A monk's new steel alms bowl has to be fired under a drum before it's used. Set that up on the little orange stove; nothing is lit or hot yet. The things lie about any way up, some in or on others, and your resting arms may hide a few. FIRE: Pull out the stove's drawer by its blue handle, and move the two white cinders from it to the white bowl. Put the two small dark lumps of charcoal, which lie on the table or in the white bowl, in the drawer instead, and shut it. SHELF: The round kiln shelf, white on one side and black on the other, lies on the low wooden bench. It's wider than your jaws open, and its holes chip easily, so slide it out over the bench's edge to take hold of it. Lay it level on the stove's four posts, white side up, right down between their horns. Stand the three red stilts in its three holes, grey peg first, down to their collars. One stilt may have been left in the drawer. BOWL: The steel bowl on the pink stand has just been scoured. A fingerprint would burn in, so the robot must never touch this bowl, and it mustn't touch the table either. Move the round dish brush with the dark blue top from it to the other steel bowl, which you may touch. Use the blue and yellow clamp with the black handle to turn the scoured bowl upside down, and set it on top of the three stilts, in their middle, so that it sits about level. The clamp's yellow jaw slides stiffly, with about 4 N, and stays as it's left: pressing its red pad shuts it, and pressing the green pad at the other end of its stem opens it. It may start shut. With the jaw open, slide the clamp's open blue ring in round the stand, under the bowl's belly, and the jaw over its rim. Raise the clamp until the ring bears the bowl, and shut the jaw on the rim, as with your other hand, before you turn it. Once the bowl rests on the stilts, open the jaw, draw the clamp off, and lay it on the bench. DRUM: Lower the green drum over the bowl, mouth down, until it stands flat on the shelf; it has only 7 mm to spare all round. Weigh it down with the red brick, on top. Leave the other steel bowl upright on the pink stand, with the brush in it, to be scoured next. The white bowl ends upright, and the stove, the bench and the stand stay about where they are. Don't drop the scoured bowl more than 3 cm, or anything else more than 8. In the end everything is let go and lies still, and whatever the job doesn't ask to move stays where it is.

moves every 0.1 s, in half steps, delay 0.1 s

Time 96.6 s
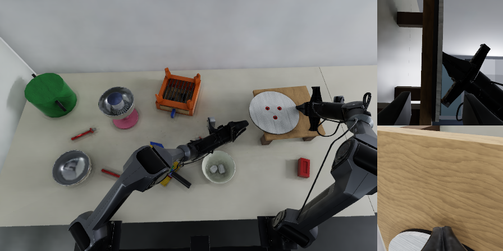C564 R608686365476579557503559419000 L556686345589498546498400499039

R486504495
R490504497
R496502499
hold
hold
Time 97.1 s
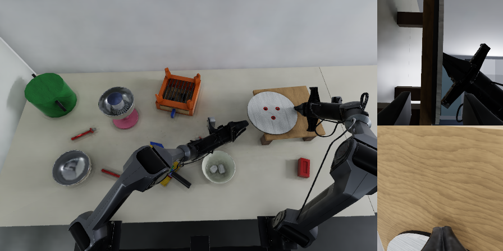C564 R606687365475579556503559419000 L556686345589498546498400499039

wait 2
R507484498 L517498508
R511468499 L533496516
R516446499 L547496521
R522426501 L551508522
R523428503 L549518522494500505500
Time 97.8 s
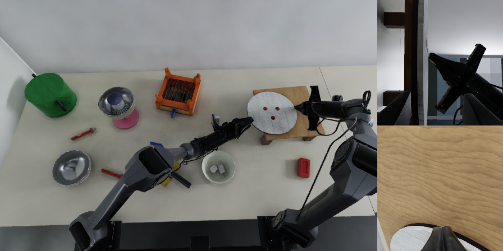C564 R606682365473579554503557418000 L562682348589494546496400496039

R526440502505504496500 L546520523494500505500
R522462501504504498500 L537520518494500505500
R520476500 L529518515496498505500
R517484501 L518520509496498505500
R517486501 L509522505496500505500
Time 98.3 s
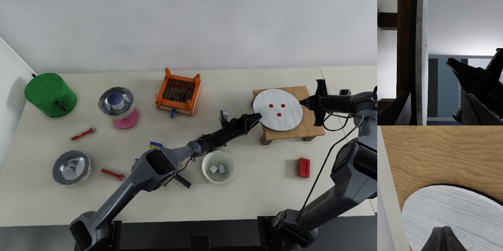C564 R607676365473579555503558418000 L569682351589495546496400497039

R519486502504502495500 L505522504496500505462
R519486502504502495500 L503520502495500504462
R514488501 L502518504495498504476
R509492502 L502516504
R503496502 L500514503
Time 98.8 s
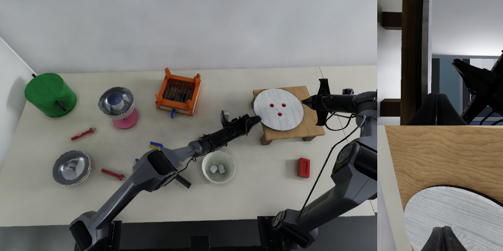C564 R609674365474579556503558419000 L569684351589496546497400498000

L502510501
L500508500
L500508500
L499508502
L500508500
L500506500
L499506502
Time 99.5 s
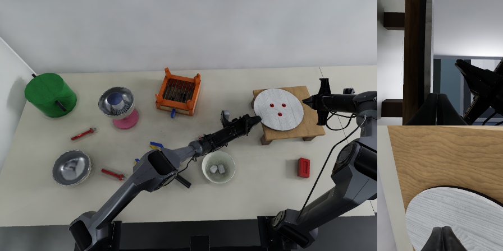C564 R609674365475579556503559419000 L569684351589497546497400498000

L499506502
L500506500
L500506500
L500506500
L500506500
L499506502
L498504499
L500504500
R517502508500494500500 L498494499
R535504514500488500500 L498482499
R543508516499486502500 L485480496
R544514511496486502500 L472478494
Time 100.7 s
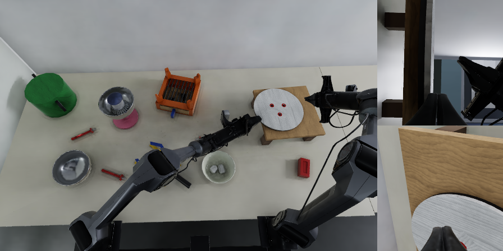C564 R612673367474578557507560420000 L569684351589498546498400499000

R528514504496490502500 L462480491
R514512498498494503500 L459468488505500494500
R504510495 L452460491510500487540
R502508497 L447460497513500487540
R501508498 L449464504511500486540
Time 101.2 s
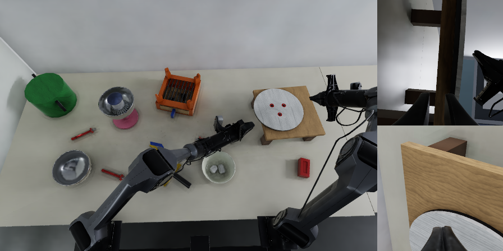C564 R617674368470579554511559420000 L561691346589506546504400504031

R501508498 L454466507511500486525
R501506498 L471458508511500489511
L484458505510500490500
L492460504509502492500
L495460504509502492500
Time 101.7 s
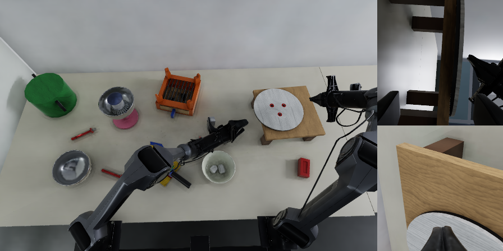C564 R617675368470579554510559420000 L556691347588504547502400503056

L495458504510502490500
L495458504510500490500
L498462503509500492500
L500468503506502492500
L502482501
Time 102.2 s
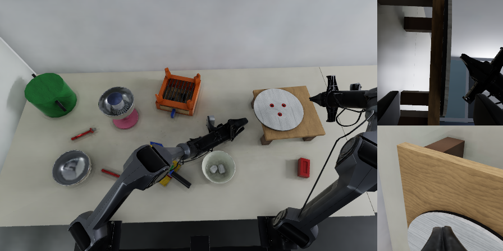C564 R617675368469578554510559420000 L555687347589499546499400500056

L500492500
L502496501
hold
hold
hold
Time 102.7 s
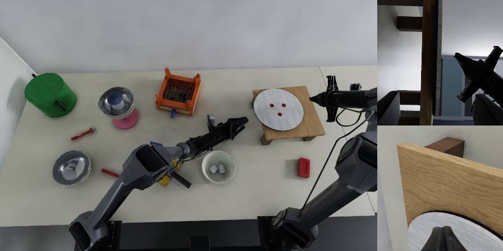C564 R617675368469578554510559420000 L555686347589498546498400499056

hold
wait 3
R496522502
R492542501
R492556501
R493560502
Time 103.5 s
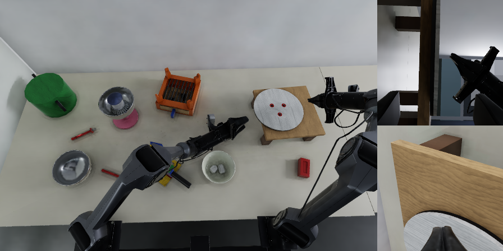C564 R616678368468578553510559420000 L555686348589498546498400499056

R492548504
R490536503
R479522501
R469512501
R462506501
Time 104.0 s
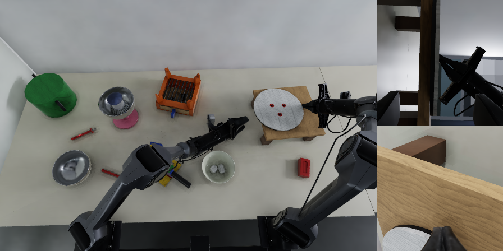C564 R614686367468578553509558419000 L555686348589498546498400499056

R459500501
R454500500
R454500497
R464500498
R477500497
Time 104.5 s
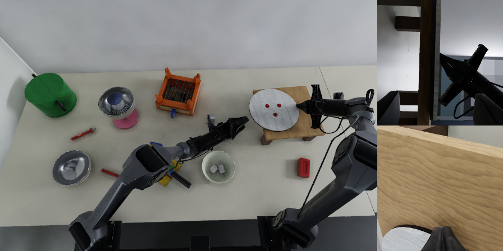C564 R608686367470578554509559420000 L555686348589498546498400499056

R487502500
R490502500
R490502500
R488502499
R491502498
R493500500
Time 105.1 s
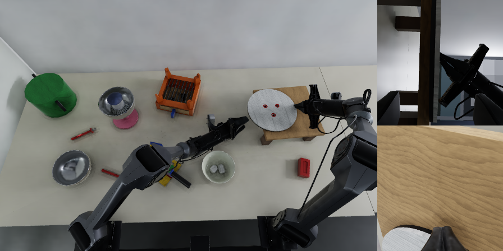C564 R607686367470578554509559420000 L555686348589498546498400499056

R496500499
hold
hold
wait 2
R506484499 L510500500
R513468500 L519500502
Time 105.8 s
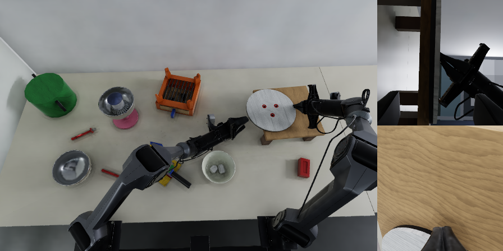C564 R606686367470578554510559420000 L555685348589497546498400499056

R518446499 L525502507
R522428501 L525506510
R523432500 L527508508
R522444497 L526508505
R521466496 L526508505
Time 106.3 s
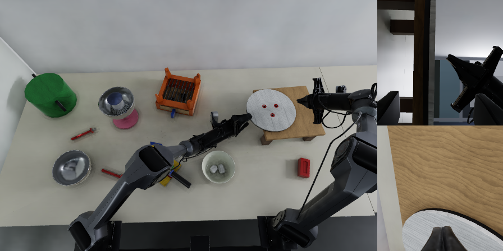C564 R606677368468578554511559420000 L559685351589496546497400498056

R518482496 L528506506
R517490498 L528506506
R517492498 L528506506
R516490499 L529508505
R516490499 L529508505
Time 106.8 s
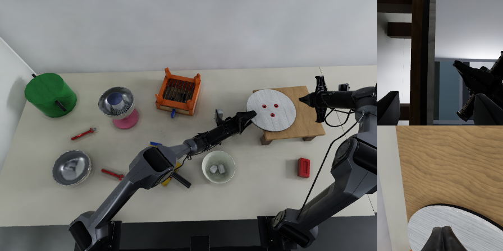C564 R607675368468578553511559420000 L564684354588496547497400498056

R512494497 L528508504
R507496498 L526508502
L518508499
L511506496
L508508493
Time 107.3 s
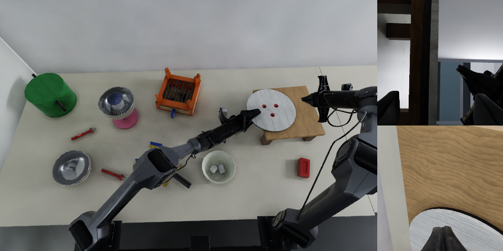C564 R609674367469579554510559420000 L568685356588497547497400498056

L505506494
L505506494
L505506494
L505504494
L504504495
hold
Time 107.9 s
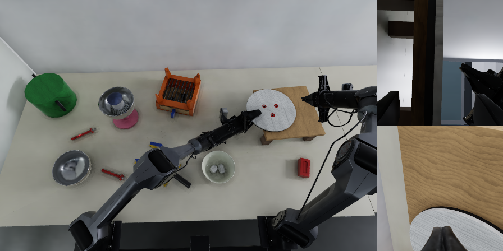C564 R609674367469578554510559420000 L569686355589498546498400499056

hold
hold
hold
L499500502499500502460
L499500502499500502460
L499498502500500500460
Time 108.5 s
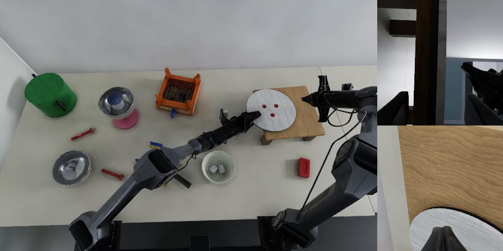C564 R609674367469578554510559420000 L569686355589498546498400499032

L499496502500500500478
L499498502500500500493
L499498502500500500493
L499498502500500500492
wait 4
R483488499501496486514
R467476497504492472507
R440458492509484452505 L498480499
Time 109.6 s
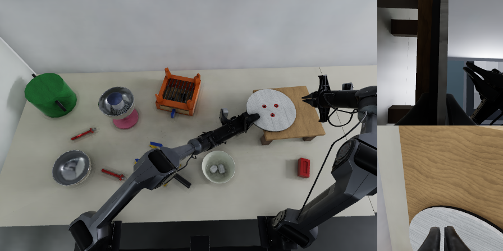C564 R607671366472580553515558420009 L569686355589499546499400499009

R423450491514478440500 L498462499
R415448490520474435507 L487438500500496500492
R411448487524470433506 L476416505501494498492
R409452488530466435508 L444414507502486497492
R406452488533462437506 L414416510503478492492
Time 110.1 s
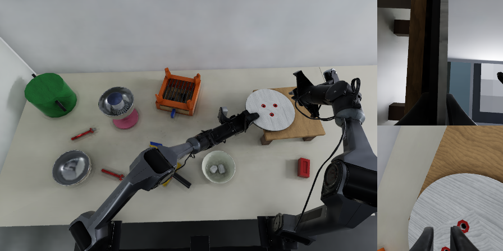C564 R588660363495579561555553436015 L566681353588505548505400503009

R401456487537458442508 L390426519503470492492
R399458488540454448506 L376432526505466491492
R394462487541450453509 L373438531506464492492
R390464486543448455506 L373438531507464490492
R387468486545446459508 L375442535509464492492
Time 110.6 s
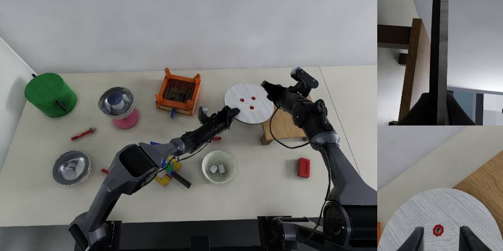C564 R569653360499564577586540468027 L544676356577510563506401508009

R383472485544442463506 L374446536508464493492
R379480483543438467509 L374450539508462493492
R379484480542436469506 L374454542508460496492
R379496477540432470500 L373460546508460496492
R380504476538428474500 L374464549508460496492
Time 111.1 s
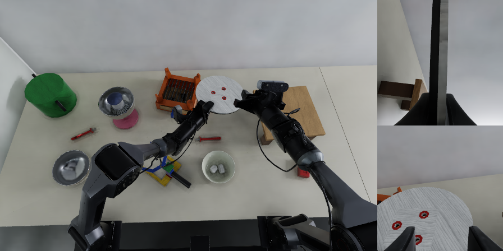C564 R547649356478543588597519515039 L519673363559513580506401511009

R387520473529426479500 L374470552508460496492
R394538474522424481500 L375474555508458499492
R417548477511436486500 L382480558508460499492
R443550479505450491500 L385484561508460499492
R468536486498470496500 L410484552510468500492
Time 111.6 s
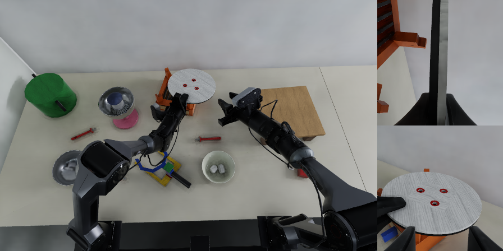C564 R528652353444532576580498560039 L495674373536516592504401515009

R485524491497484500500 L431486543510474500492
R492514494496494502500 L462484529510484500492
R494510498 L481478518510492500492
R494510498 L493474510511496499492
R494510498 L497474508511496499492
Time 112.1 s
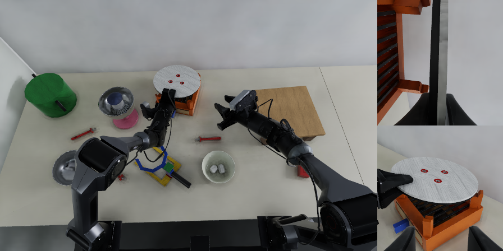C564 R526654351438533571575497567039 L484676379524517596503401517009

R495508496 L498474509511496499492
R495506496 L497474508511496499492
R497504498 L497478508510498500492
R500504497 L496486505507498500492
R501504498 L499492502
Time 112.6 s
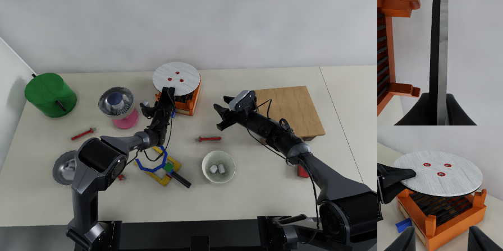C564 R525655351437534570574498567039 L484673380523513596503401513009

hold
hold
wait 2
L503510500
L508518499497502500492
L508524499
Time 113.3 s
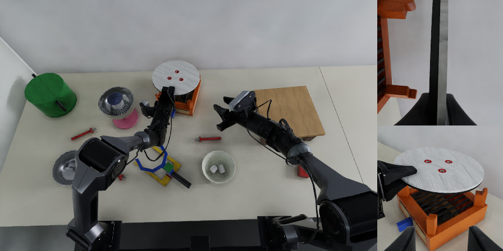C564 R525655351437534570574498567039 L484673380522512597503401511009

L511526499
L512526497
L514524495
L514520495
L512518497
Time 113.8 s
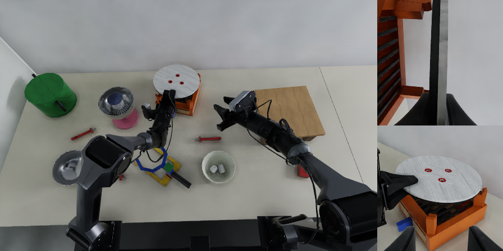C564 R525655351437534570574498567039 L484679380522513597504401513009

L510516497
L510516497
L510520497
L507522498
L507520498
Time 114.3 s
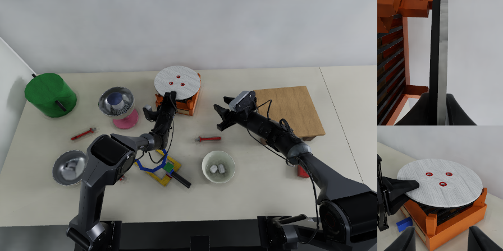C564 R525655351437534570574498567039 L485681380522511597503401511009

L505516496
L505516496494504501521
L505514496494504501521
L505514496494502501515
L504516495494502501500
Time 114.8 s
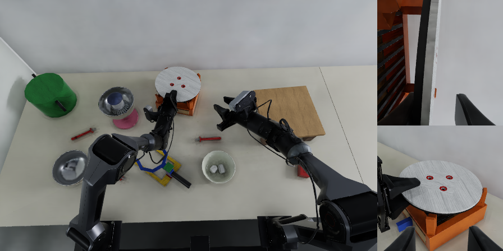C564 R525655351437534570574498567039 L486681380523511597503401510028

L502514497
L501514498
L501512498
L500510497497502500534
L500506497497500500534
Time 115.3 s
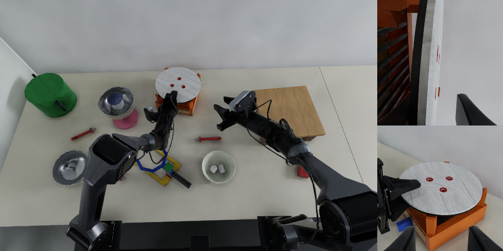C564 R525655351437534570574498567039 L486683380524512596503401512042

L498502499498500499520
hold
hold
hold
hold
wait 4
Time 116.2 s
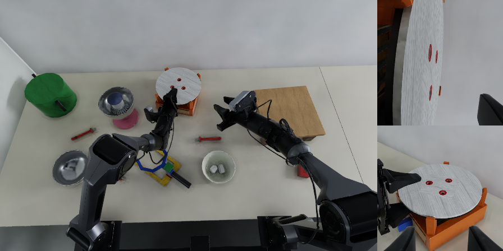C564 R525655351437534570574498567039 L486683380524513596503401512062

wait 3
L498500486
L494502472
L489500461
L492492458
L492484451
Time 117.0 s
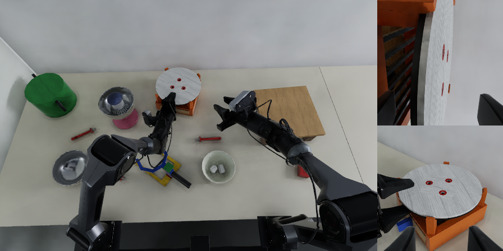C564 R525655351437534570574498567039 L484685375524516596504401515062

L489478446
L486454439
L484430435
L461426427490502507496
L435434420474504518500
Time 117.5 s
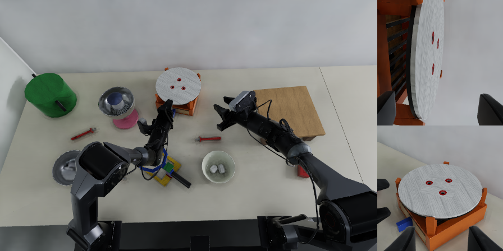C564 R525655351437534570574498567039 L482678363525515596504401515062

L410476410455508529491
L395514407446508534493
L388540403442508533490
L392548401442510533493
L394552401443508532491
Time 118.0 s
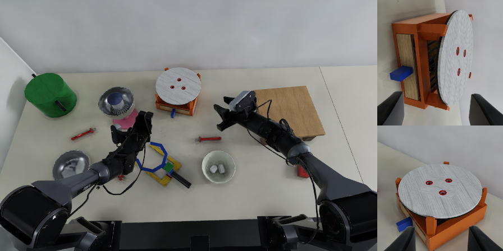C564 R525655351437534570574498567039 L462674344523547585520412544048

L394554401442508529494
L396558400438506525491
L394560398433502522494
L398562399425500515500
L402560404420498512500
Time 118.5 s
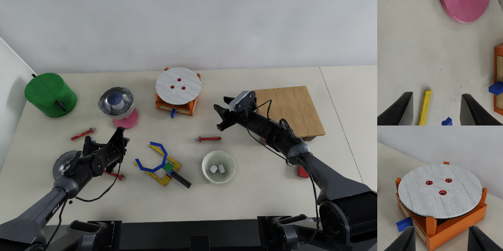C564 R525655351437534570574498567039 L439685323514582555533443575035

L413552416419498503500
L423554420417498497500
L442544438429500491500
L457534451443500489500
L476520472466500492500
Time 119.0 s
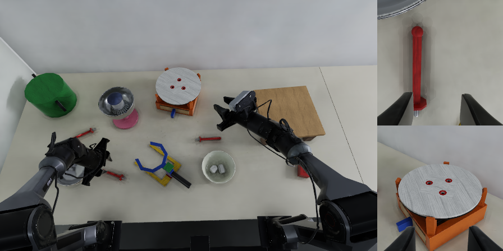C564 R525655351437534570574498567039 L422695306514599504531492595035

L490510487482500497500
L498504493491502498500
hold
hold
hold
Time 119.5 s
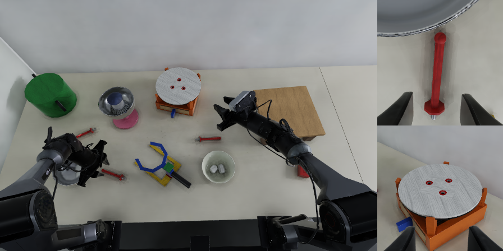C564 R525655351437534570574498567039 L421696304515599497531498595035

hold
hold
hold
hold
hold
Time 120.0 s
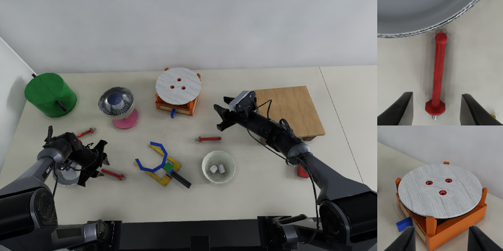C564 R525655351437534570574498567039 L421696304516599496531499595035

L503520500
L507538500500504500500
L510556500500506500500
L510566500503506500500
L512558501504504501500
L513548503504504501500
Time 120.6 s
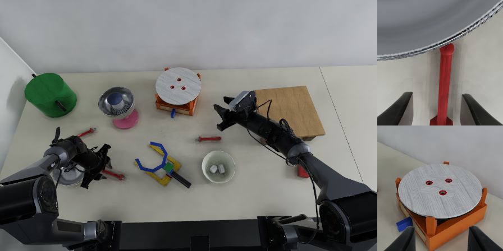C564 R525655351437534570574498567039 L422706303516598493535501594035

L510534503
L510528503
L507518500
L507510500
L506506499503498500465
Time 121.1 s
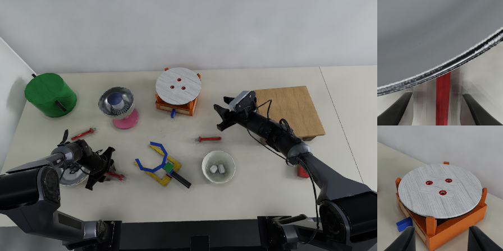C564 R525655351437534570574498567039 L423710303515599493536501593035

L506504502503498500465
L504504501501498498481
L504504501501498498494
L504502501501498498494
L503502500500500500494
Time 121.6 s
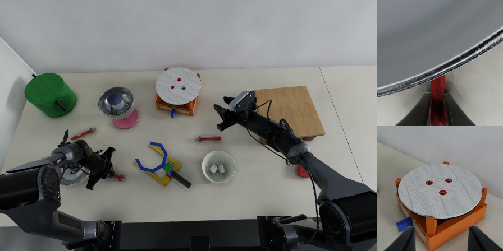C564 R525655351437534570574498567039 L423710303516599494536500593008

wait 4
L503476500
L503450500
L508418509510508503493
L512394517521516506493
L525404537537534511493
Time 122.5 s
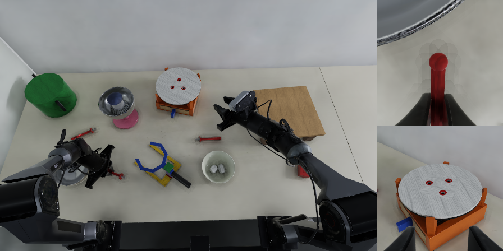C564 R525655351437534570574498567039 L425701305515599499539495592008

L534420551549544515493
L544432567556552515493
L549436581562556518493
L556434594564558519493
L563432602564558519493
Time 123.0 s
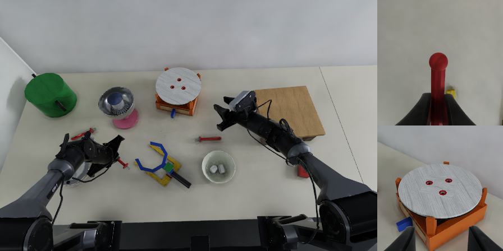C564 R525655351437534570574498567039 L435689317512595529568471567008

L570428612564556519493
L574420623567554518493
L578422628564548519493
L580428629561544519493
L580432629557540518493
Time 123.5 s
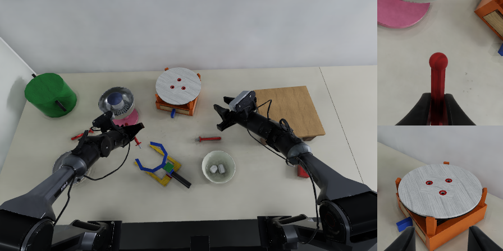C564 R525655351437534570574498567039 L448680337518580557588461527008

L580432629557538518493
L580434629557532518493
L580436629558528517493
L581438631559524515493
L581438631561524516493
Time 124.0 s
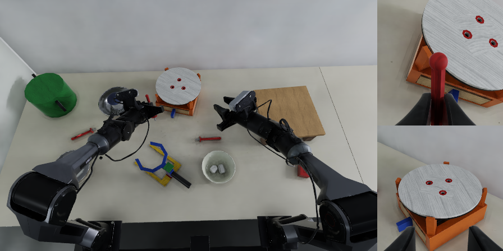C564 R525655351437534570574498567039 L466672365527557578595470489008

L581438631562520518493
L581438628563518516493
L579440627566514516493
L576442624566512513493
L563460602558508510493
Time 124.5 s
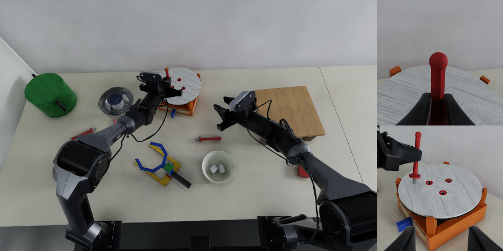C564 R525655351437534570574498567039 L481667390532530590595487470008

L550474579550506508493
L530494546532504504493
L515508524520502503493
L507498510513502500493
L505482506510502500493
